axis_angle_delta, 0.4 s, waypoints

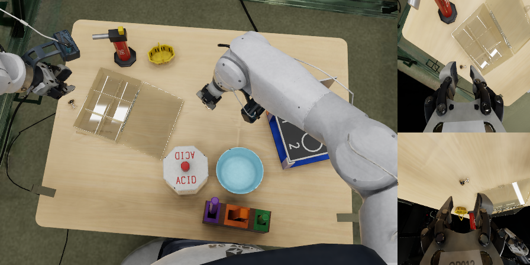R 521 49 68, 7 23 -97, -80 59 8, 49. L 498 404 120, 29 -37 -88, -79 -62 0, 27. Camera 125 50 1030, 29 2 -96, 8 -100 0

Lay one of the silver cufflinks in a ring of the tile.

right position: -0.2 -0.1 0.0; rotation: -0.43 -0.30 0.85 9.9; gripper: 5.0
left position: 0.0 0.0 0.0; rotation: -0.96 -0.29 -0.01 0.1; gripper: 2.8
